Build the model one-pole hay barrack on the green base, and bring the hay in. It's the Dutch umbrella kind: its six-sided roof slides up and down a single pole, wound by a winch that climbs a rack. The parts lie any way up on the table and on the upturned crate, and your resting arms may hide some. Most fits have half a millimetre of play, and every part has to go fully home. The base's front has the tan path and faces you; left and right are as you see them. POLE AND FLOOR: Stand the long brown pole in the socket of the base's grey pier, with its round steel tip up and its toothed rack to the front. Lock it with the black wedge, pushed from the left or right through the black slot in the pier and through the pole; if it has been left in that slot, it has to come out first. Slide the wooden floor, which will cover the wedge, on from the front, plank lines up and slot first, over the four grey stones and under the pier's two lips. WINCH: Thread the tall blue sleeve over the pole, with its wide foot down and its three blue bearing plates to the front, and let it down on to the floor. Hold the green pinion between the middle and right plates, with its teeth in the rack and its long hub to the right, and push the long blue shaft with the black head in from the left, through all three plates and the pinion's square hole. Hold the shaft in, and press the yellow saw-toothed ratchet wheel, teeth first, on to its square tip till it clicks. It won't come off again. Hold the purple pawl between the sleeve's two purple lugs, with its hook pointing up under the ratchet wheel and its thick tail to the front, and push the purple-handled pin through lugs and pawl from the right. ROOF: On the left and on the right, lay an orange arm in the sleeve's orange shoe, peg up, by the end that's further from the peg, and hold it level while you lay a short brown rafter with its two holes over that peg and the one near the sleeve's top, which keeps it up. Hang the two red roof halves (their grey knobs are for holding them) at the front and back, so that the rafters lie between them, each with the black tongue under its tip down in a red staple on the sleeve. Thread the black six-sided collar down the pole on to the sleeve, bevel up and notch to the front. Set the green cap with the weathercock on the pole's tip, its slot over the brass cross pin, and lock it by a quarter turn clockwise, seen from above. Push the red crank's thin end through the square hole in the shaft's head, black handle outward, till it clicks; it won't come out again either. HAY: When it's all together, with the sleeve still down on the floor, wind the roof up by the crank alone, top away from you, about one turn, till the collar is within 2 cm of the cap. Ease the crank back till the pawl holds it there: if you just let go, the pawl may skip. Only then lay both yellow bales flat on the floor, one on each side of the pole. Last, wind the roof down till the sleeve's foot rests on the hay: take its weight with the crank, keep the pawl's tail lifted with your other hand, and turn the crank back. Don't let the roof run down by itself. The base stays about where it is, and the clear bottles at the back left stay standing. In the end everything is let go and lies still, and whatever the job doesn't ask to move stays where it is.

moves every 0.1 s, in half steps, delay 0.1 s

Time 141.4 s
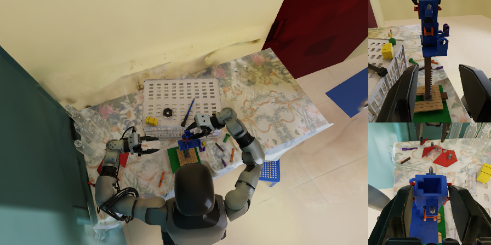C564 R503705335417551478476503597034e565695310 L473714328598514512512499401041e430702275

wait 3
R503500499
hold
R503504499
R503508499
R503510499
R500508500e510494495
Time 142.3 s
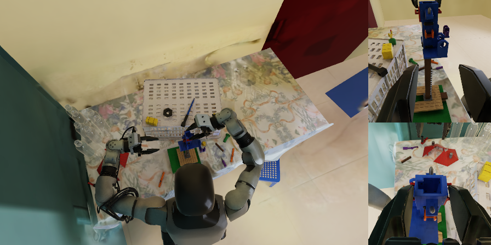C564 R503707335417551477475503597034e566696309 L473714328598514512512499401041e430702275

R500508500e510490495
R501508498
R499508497
R499506497
R499504497
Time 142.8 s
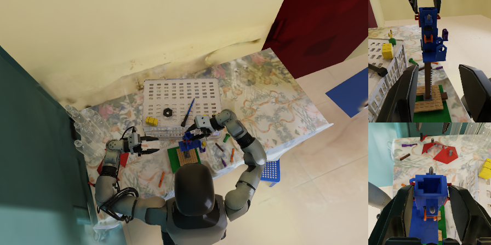C564 R504709335418552478476502597034e567695309 L473714328598514512512499401041e430702275

hold
hold
hold
hold
hold
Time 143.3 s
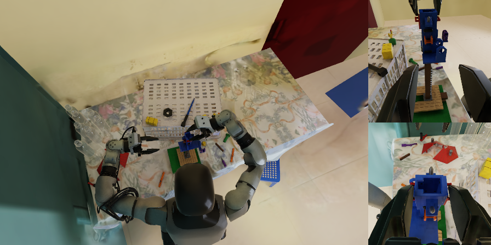C564 R503709335417552478476502597034e567696309 L473714328598514512512499401041e430702275

hold
hold
hold
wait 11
R502514501
R502526501
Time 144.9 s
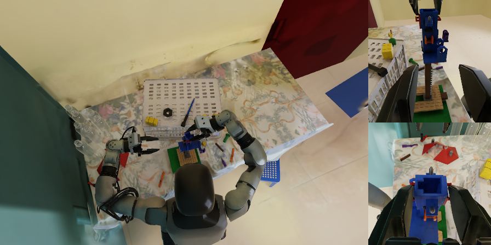C564 R503710335417551478476503597034e567697308 L473714328598514512512499401041e430702275

R500534500
R499536502
R499540502503500499490
R498540499
R498526499
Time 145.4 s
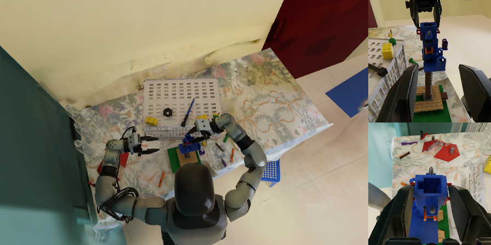C564 R504718335416550478477503597034e568700308 L473714328598514512512499401041e430702275

R496522499
R498524499
R498526499e505502497
R498518499e505498497
R498516499500500500490
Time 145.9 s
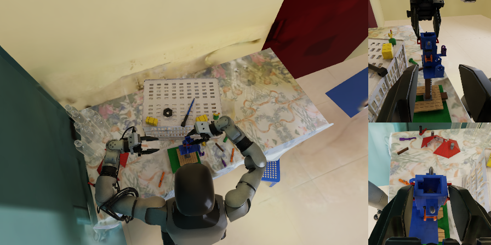C564 R504722335417551479476502597034e569702307 L473714328598514512512499401041e430702275

R500514500
R500516500
R498518499
R498516499
R500510500
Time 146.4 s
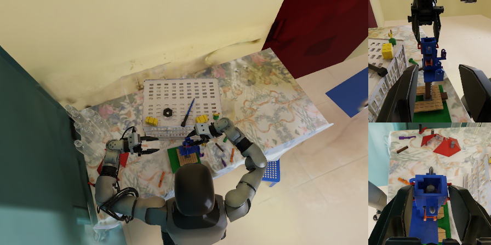C564 R504725335416550479477502597034e569703307 L473714328598514512512499401041e430702275

R500506500
R500506500
R500506500
R500504500
R500504500
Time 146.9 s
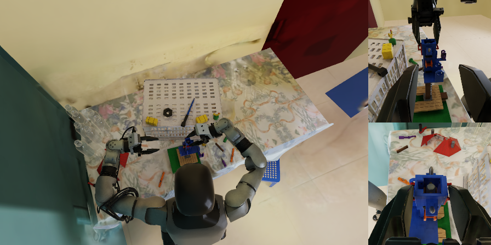C564 R504725335416550479477502597034e569704307 L473714328598514512512499401041e430702275

R500504500
R500504500
R499504502
R499504502
hold
hold
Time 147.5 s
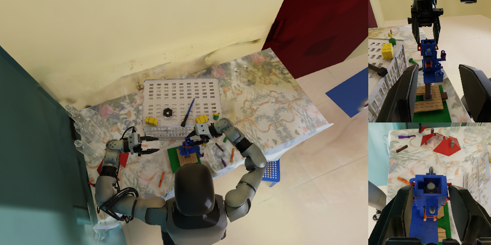C564 R504726335416551479477502597034e569704307 L473714328598514512512499401041e430702275

hold
R498518499
R498534499
R501548498
R502552501
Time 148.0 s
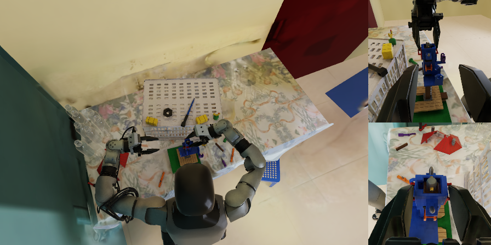C564 R503731335416551479477502597034e568706306 L473714328598514512512499401041e430702275

R502550501
R502550501
R503550499
R501552498
R501552498
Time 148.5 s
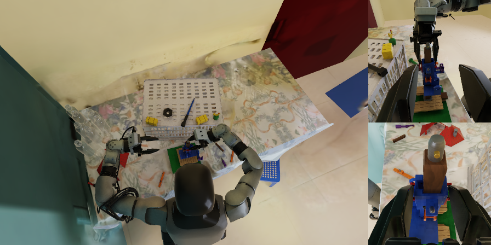C564 R504742335416551479477502597034e567712305 L473714328598514512512499401041e430702275

R502552501
R502550501
R503546499
R503534497
R503528497
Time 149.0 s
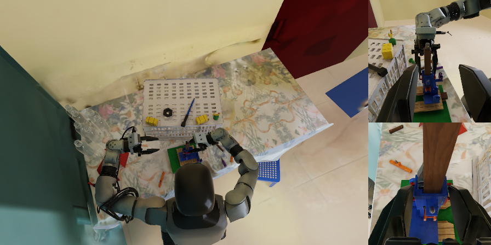C564 R504752335416551480477502597034e565717305 L473714328598514512512499401041e430702275

R503524499
R503524499
R503522497
R501518496
R501518496
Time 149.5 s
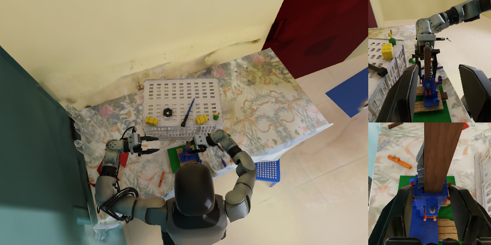C564 R504755335416551480477501597034e563719304 L473714328598514512512499401041e430702275

R501520496
R503518497
R503512497
R503508497
R501508496
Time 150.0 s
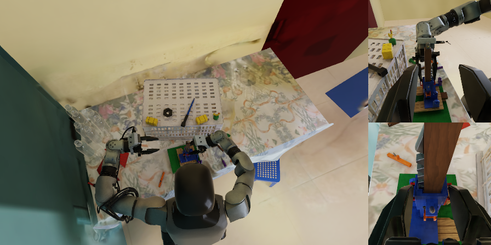C564 R504757335416550479476501597034e562720304 L473714328598514512512499401041e430702275

R503508497
R503506497
R503508497
R503508497
R503508497
